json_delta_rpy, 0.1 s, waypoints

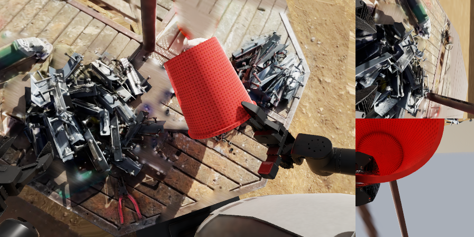R 310 -162 268, 71 60 37, -21 -32 92, 12. L 380 443 197, 75 -31 -58, -39 -92 0, 92. Camera 193 156 859, 20 -19 -96, -28 -95 13

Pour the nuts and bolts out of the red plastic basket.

{"right": {"position": {"x": -7.0, "y": -2.6, "z": 1.7}, "rotation": {"roll": 0.5, "pitch": -3.0, "yaw": 0.1}, "grip": 0.00}}
